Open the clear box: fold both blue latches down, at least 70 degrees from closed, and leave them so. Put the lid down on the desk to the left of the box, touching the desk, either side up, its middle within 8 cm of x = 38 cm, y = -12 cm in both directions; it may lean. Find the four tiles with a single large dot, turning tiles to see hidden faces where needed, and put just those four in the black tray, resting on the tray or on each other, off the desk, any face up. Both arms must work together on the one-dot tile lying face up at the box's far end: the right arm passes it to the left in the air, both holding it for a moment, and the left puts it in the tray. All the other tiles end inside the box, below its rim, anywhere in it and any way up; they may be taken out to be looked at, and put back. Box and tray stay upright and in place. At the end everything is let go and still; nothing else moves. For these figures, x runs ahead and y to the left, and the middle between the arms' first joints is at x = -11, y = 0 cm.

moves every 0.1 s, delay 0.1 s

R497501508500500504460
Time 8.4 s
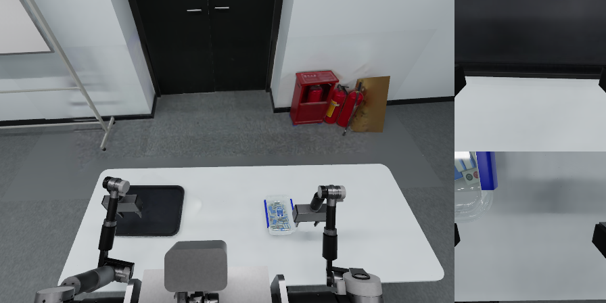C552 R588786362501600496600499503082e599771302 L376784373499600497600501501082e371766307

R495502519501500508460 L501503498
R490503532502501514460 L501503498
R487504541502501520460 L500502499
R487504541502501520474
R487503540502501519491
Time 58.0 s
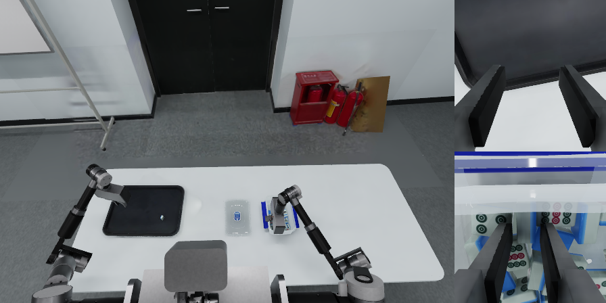C552 R555812372500600500500500600016e610767308 L366770381500600502597500478032e333742313

hold
R500500500500500500490
R500500500500500500490
hold
hold
hold
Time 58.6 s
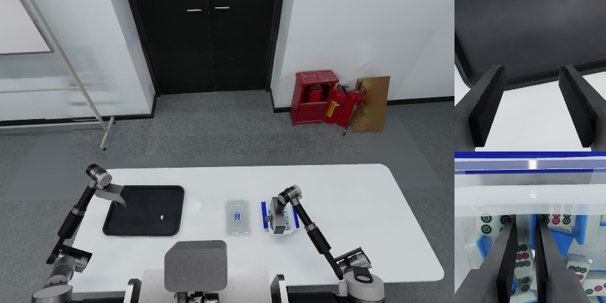C552 R555812372499600500500500600009e610766309 L366770381500600502597500478032e333742313

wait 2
R501489500
R502478500
R503464501
R503455501
R489451505501500501500
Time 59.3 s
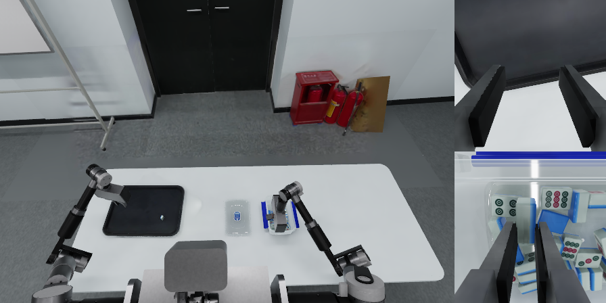C552 R556800371500600499499501600009e607764313 L366770381500600502597500478032e333742313

R476450507502500503500
R457463510503500506500
R445478512503500507500
R439482511503500507500
R439481511503500507500
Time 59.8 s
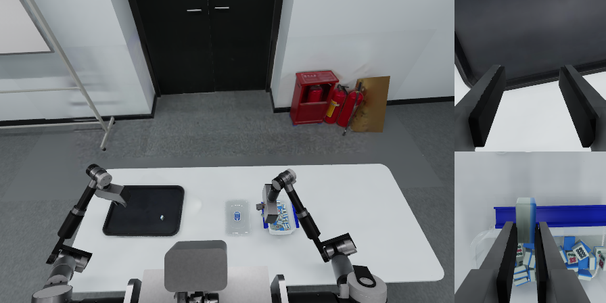C552 R534782375490599503501497600009e593760324 L366770381500600502597500478032e333742313

R438483510503499507500
R437486509503500507500
R438490505503500507500
R437493504503499507500
R437498501503499507500
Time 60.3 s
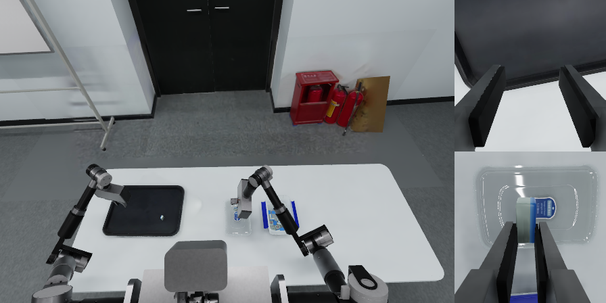C552 R501776379477597509502492600009e573758327 L366770381500600502597500478032e333742313

R437502499503500507500
R438507496502500507500
R438510494502499508500
R439513492503500508500
R440516491503500507500
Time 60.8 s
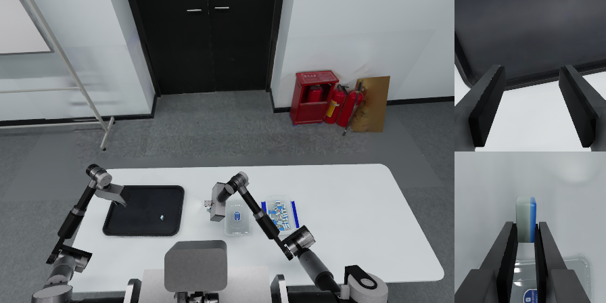C552 R468779377463592515504486599009e556758323 L366770381500600502597500478032e333742313

R440518489502499507500
R441519489502500507500
R442520488502500507500e482498493
R442520488502499507500e484495497
R451522494503499505500
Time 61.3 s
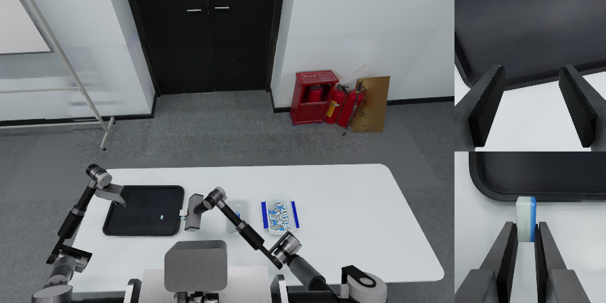C552 R436790371451585518506483598009e545758316 L366770381500600502597500478032e333742313

R457523497502500504500
R466526499
R474526502e488489506
R479527505e491488510
R483527508
